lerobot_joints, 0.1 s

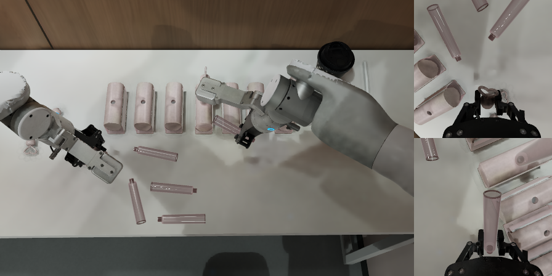R joints 95 29 -111 -80 66 52 24, 528 -86 82, 24 22 -95, 91 -39 13, 19. L joints -100 52 116 -90 -13 -5 -60, 474 234 82, 13 -23 -96, -79 56 -24, 21. Camera 146 3 872, 42 -1 -91, 1 -100 2
{"right_j1.pos": 95.3, "right_j2.pos": 29.0, "right_j3.pos": -110.7, "right_j4.pos": -79.9, "right_j5.pos": 66.4, "right_j6.pos": 51.5, "right_j7.pos": 23.6, "right_grip.pos": 27, "left_j1.pos": -100.0, "left_j2.pos": 51.8, "left_j3.pos": 115.7, "left_j4.pos": -89.7, "left_j5.pos": -12.5, "left_j6.pos": -5.0, "left_j7.pos": -60.0, "left_grip.pos": 30}

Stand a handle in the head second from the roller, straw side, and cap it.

{"right_j1.pos": 95.4, "right_j2.pos": 32.3, "right_j3.pos": -110.7, "right_j4.pos": -82.6, "right_j5.pos": 70.6, "right_j6.pos": 48.4, "right_j7.pos": 18.7, "right_grip.pos": 0, "left_j1.pos": -99.2, "left_j2.pos": 50.2, "left_j3.pos": 113.5, "left_j4.pos": -88.3, "left_j5.pos": -17.1, "left_j6.pos": -2.4, "left_j7.pos": -58.8, "left_grip.pos": 0}
